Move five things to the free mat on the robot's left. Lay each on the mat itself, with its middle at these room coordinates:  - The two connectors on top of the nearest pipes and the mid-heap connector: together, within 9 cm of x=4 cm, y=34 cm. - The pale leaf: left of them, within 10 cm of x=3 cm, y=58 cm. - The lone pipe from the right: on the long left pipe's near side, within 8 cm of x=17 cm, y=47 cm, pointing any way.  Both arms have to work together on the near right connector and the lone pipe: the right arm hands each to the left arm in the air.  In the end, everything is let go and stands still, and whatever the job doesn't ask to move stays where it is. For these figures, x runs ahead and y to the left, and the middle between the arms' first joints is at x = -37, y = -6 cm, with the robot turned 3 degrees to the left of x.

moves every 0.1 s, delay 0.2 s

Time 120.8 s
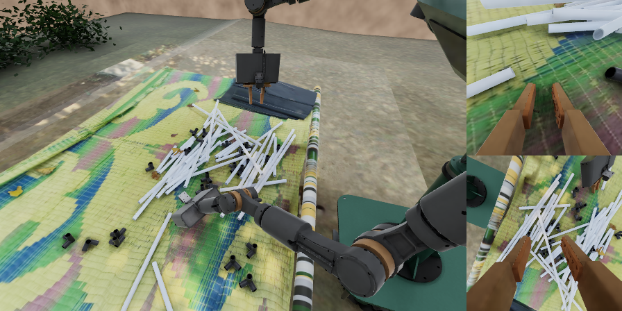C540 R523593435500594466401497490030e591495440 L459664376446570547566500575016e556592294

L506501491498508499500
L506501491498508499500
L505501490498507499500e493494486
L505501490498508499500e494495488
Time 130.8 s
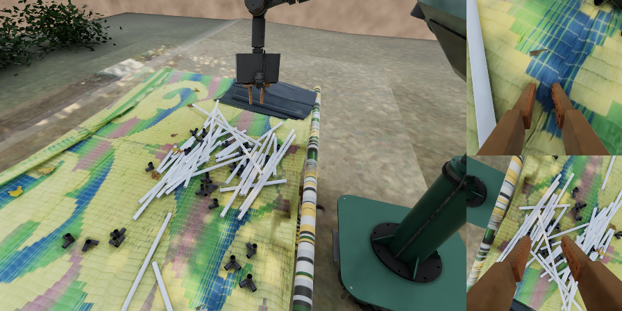C540 R523593435500594466401497490030e591495440 L486664291487583554598501522016e570585242

L502500490
L502501490
L501501493
L501500494
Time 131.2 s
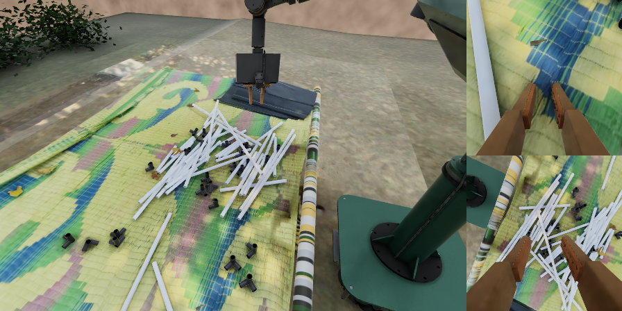C540 R523593435500594466401497490030e591495440 L487664288487583554598501522016e571584240

L502500492
L502500490
L502500490
L502500490
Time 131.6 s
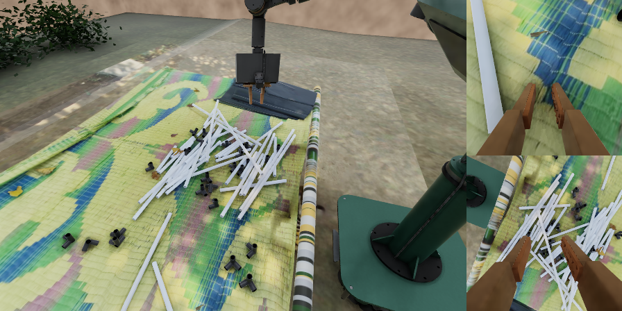C540 R523593435500594466401497490030e591495440 L488664284487583554598501522016e571584239

L502501493
L501497497
L500492499
L500491499
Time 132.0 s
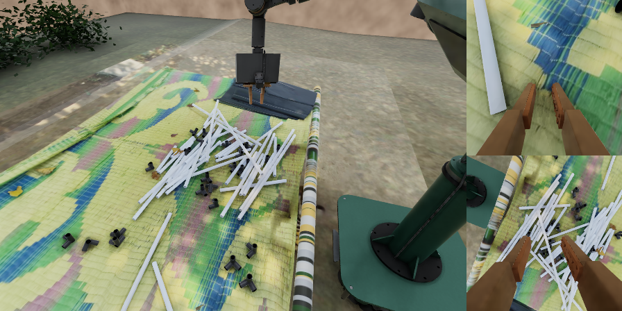C540 R523593435500594466401497490030e591495440 L489663281487583554598501522016e572583237

L500491499500500500518
L500491499500500500518
L500491499500500500511
L500491500
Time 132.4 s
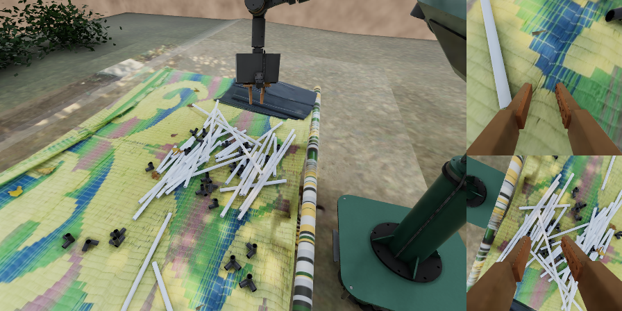C540 R523593435500594466401497490030e591495440 L489660281487583554598501522023e573582236

L500491499
L500491499
L500491499
L500493499
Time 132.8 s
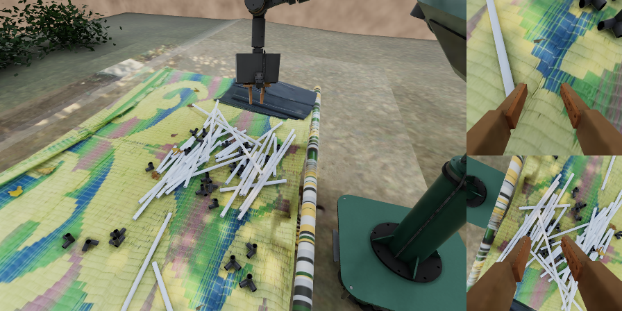C540 R523593435500594466401497490030e591495440 L489656281487583554598501521034e573581234

L500497499
hold
hold
hold
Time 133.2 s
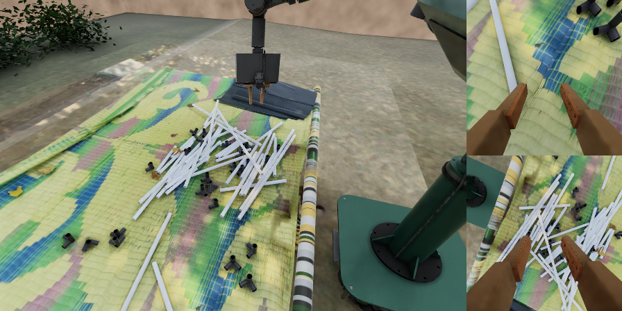C540 R523593435500594466401497490030e591495440 L489653281487583554598501522034e573580234

L498502506499499500495
L497503511499499500495
L497502514
L497502514500499500500
L497502512
L497502512500499500491
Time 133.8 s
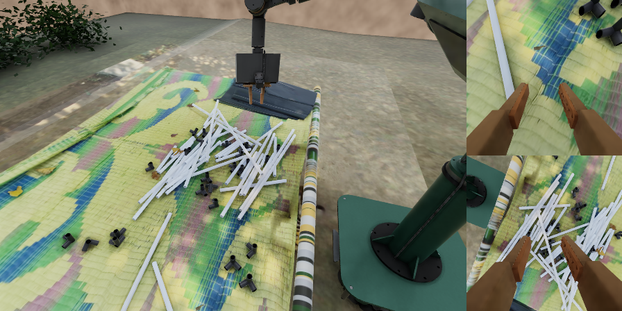C540 R523593435500594466401497490030e591495440 L488655285487584553597500523030e573581235

L497502514500499500491
L497503514500499500495
L496503514
L497503514
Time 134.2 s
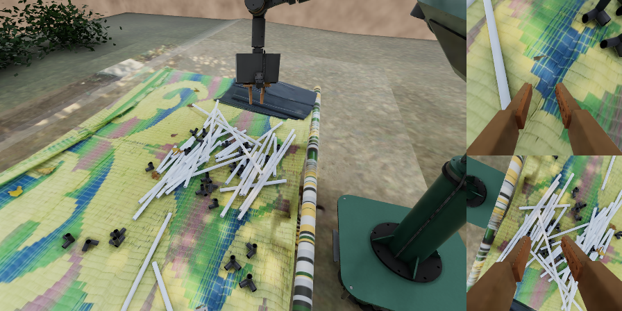C540 R523593435500594466401497490030e591495440 L487656290486584553597500525023e572583238

L497502514
L497502514500499499500
L497501509
L498502508500500500494
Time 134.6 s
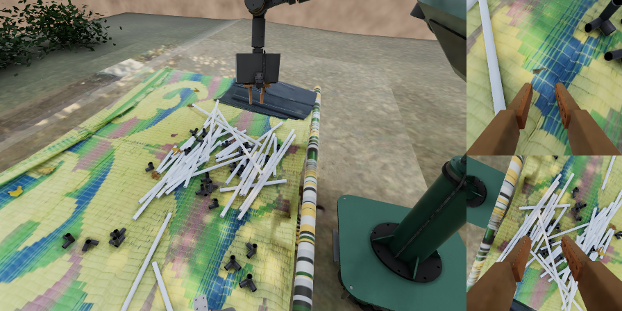C540 R523593435500594466401497490030e591495440 L486657296486584553597500525023e570584241

L498503509500500500494
L498503510
L497502509
L498502508500499500500
